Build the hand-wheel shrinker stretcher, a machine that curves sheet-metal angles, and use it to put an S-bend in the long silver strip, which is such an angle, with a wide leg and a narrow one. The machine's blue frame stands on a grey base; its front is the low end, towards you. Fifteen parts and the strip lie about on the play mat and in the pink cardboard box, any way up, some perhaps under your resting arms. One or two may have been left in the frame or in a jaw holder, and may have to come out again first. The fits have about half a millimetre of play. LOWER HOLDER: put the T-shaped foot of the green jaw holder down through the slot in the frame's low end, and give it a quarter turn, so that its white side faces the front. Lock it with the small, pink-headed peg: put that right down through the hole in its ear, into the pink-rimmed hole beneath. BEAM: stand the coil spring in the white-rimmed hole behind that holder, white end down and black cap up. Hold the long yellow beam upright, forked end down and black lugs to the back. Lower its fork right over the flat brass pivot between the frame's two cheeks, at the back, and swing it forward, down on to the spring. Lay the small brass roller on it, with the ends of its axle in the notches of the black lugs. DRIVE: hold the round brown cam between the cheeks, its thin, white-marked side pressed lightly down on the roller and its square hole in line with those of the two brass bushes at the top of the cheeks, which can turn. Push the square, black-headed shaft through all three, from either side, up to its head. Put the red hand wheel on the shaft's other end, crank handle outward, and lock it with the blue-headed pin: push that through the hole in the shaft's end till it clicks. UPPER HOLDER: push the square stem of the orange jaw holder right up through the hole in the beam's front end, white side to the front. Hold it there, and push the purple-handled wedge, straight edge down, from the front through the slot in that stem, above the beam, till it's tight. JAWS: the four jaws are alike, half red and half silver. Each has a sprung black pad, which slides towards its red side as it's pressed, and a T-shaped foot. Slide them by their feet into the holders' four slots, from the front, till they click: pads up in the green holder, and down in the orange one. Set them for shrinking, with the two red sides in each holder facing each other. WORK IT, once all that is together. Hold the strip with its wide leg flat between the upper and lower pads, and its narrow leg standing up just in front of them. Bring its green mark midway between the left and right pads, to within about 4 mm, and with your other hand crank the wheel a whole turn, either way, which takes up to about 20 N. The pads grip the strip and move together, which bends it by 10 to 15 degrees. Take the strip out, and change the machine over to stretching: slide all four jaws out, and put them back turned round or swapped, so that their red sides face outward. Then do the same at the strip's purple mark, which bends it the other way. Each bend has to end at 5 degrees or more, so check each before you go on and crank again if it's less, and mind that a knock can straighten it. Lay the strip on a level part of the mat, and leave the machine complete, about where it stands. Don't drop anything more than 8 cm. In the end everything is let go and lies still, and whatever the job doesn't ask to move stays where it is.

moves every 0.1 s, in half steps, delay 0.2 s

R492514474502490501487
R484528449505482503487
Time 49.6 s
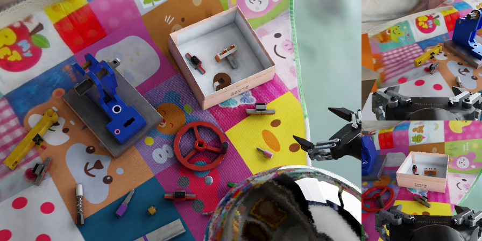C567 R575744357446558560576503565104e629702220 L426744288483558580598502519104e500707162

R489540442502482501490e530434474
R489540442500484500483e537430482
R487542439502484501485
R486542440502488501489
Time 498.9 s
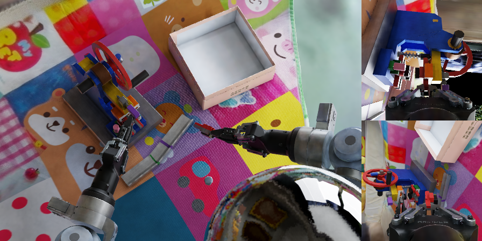C567 R524747348417547529545588485010e662661311 L481745357528504596494400506011e417704215

L504506495
R475498497506508511491 L502506486
R451496492509514524491 L499504478
R434498480505514527491 L495504458
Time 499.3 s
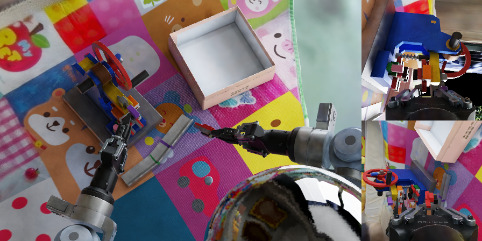C567 R523746349416544532542590487010e661667310 L479744357528504596494400506017e416703214

R433500488507514523491 L493504444
R442500491507512519491 L498504448
R444500496505510518491 L491508443
R438498500507510519491 L481510436
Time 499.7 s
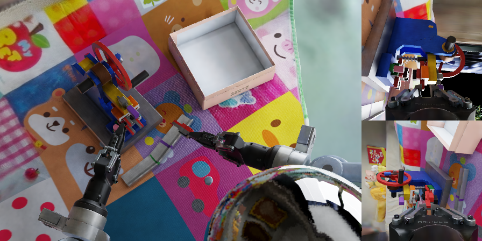C567 R510746346414528542525596488010e657690302 L476743349527503596495400505017e414697209

R440498501505510518491 L478514434
R463500498501506512491 L492512456
R473500505503506508491 L497512463e500482476
R473498510505506509491e474540481 L495508463e500482476
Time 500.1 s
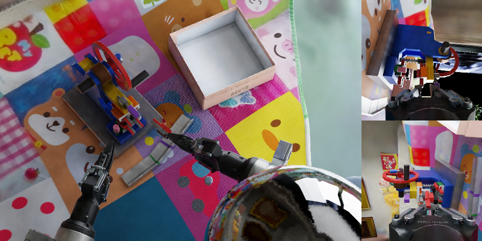C567 R499746346414517548514598490010e650706297 L471743340527503596495400505017e412690203

R472498507503504508491 L493510464
R480500506502502505491 L496508470
R482498505502502505491 L501508474
R485498504 L501508478
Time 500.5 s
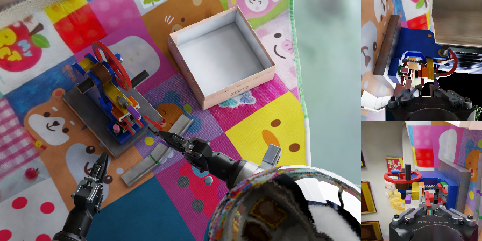C567 R495746348415513551510599492010e645712294 L468743334527503596494400505017e412686200

R488498503503502504491 L502508481
R488496503 L504508482
R488498501502502505491 L504510482
R488496501 L505510480
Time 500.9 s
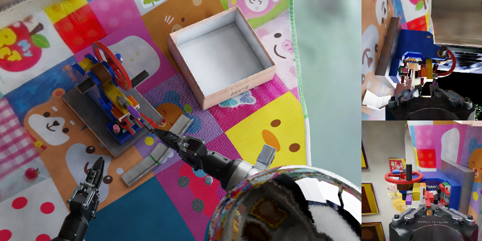C567 R493746349415510552508599493010e643715294 L467743332527503596495400505017e412684199

R491500500 L504510482
R493498501 L506510487
R497498501 L509510491
L508510493
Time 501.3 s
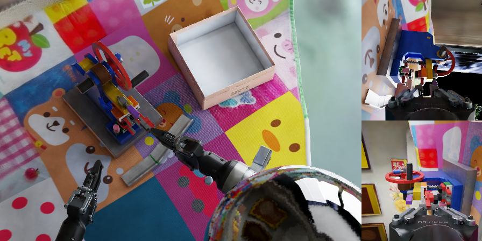C567 R491746349416508553506600493010e641717293 L466743330527503596495400505017e411682198

L508510493
L506506496
L506506496
L504506495
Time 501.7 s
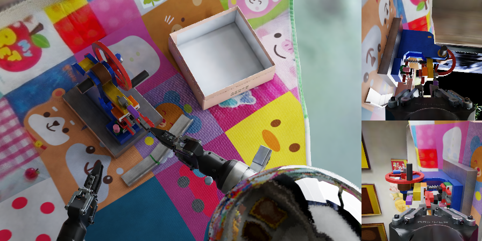C567 R491746349416508553506600493010e641717293 L467744329528504596494400506017e411682198

L504506495
L504506495
L504506495
L504506495
L504504497
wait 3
R498498499500502500491
R496498498500506500491
R496498500
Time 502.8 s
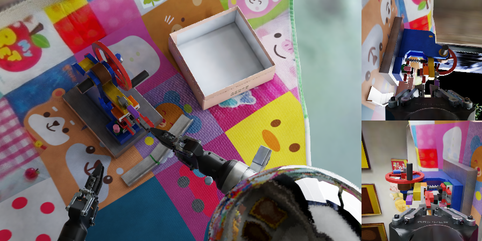C567 R491746349416508553506600494010e641717293 L467744329528504596494400506017e411682198

R496502500
R497502507
R495502511
R494506513
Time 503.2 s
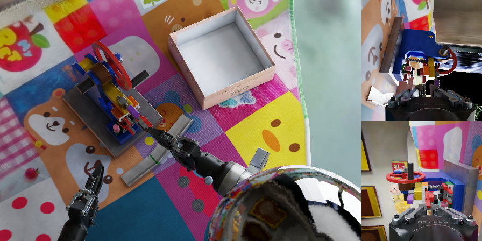C567 R490745349417508555505600493010e640718292 L467744329528504596494400506017e411682198

R495506511
R498502510
R498498510
R498496510
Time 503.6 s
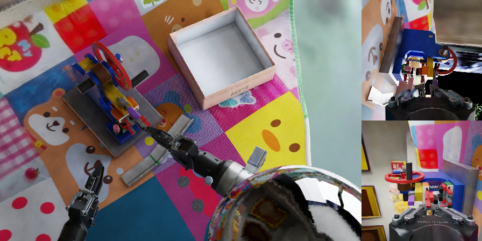C567 R489746350417509555506600493010e639719293 L467744329528504596494400506017e411682198

R498496510
R498496510
R498496510
R498496510
R498496510
R498494510
R498494510
R498494510
R498494510
R498494510
R505494504
R509494500
R511494496
R510500498
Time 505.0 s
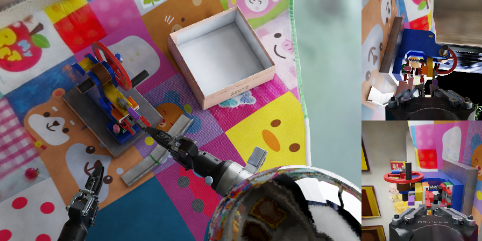C567 R489745350417508555505600493010e639719293 L467744329528504596494400506017e411682198

R506500501
R504500502
R501500507
R498502510
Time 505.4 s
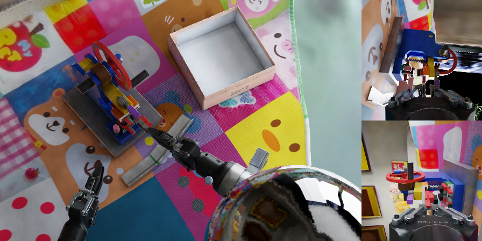C567 R490745349417508555505600493010e640719292 L467744329528504596494400506017e411682198

R494502513
R494506513
R498504510
R498500510
R499498511
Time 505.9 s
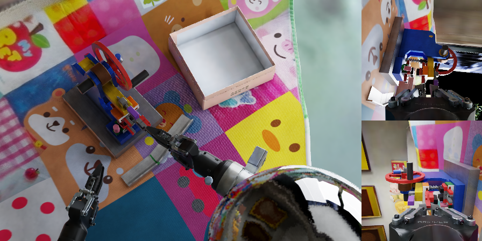C567 R489746350417509555506600493010e639719293 L467744329528504596494400506017e411682198

R499498511
R499496511
R499496511
R499496511
R499496511
R499496511
R499496511
R499496511
R499496511
R499496511
R505496504
R509494500
R512494497
R512500499
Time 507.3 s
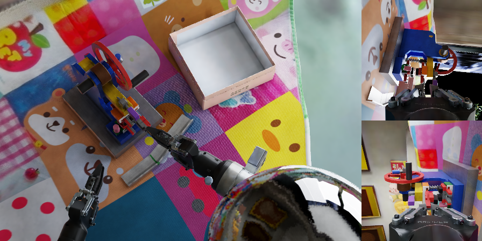C567 R489745350417508555505600493010e639719293 L467744329528504596494400506017e411682198

R506500501
R503500504
R499502506
R498502510
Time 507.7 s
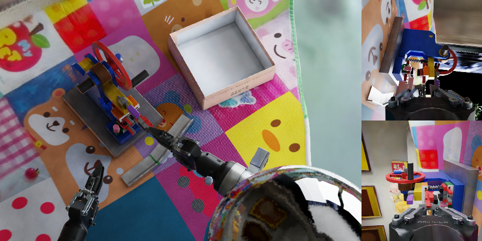C567 R490745349417508555505600493010e640718292 L467744329528504596494400506017e411682198

R494502513
R494504513
R498504510
R501502507
R502502505
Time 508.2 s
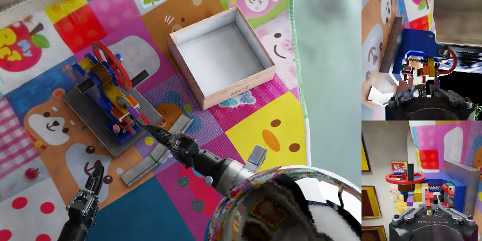C567 R489745351417508555506600493010e639719293 L467744329528504596494400506017e411682198

R502502505
hold
hold
hold
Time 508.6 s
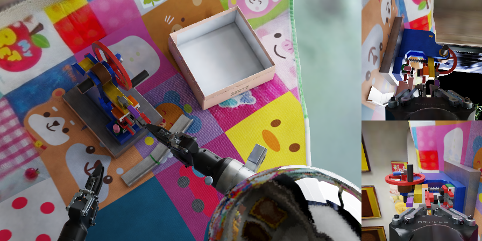C567 R489745352417508555506600493010e638719293 L467744329528504596494400506017e411682198

R493500506
R488500512
R488500512
R492500507
R493500506
R492498507
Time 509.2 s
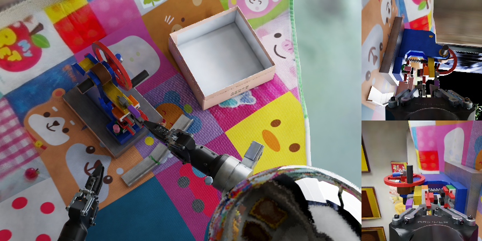C567 R487746353417508555506600493010e637720294 L467744329528504596494400506017e411682198

R491498509
R490498511
R491496509
R496496505
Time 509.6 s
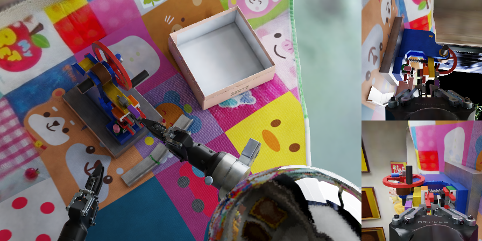C567 R486746355417509555506600493010e636721295 L467744329528504596494400506017e411682198

R499496502
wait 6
R492498507
R488500512
R490500513
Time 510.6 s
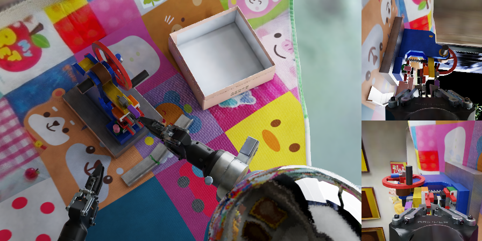C567 R485746356417509555506600493010e634722295 L467744329528504596494400506017e411682198

R491500509
R491500509
R490502511
R491502509
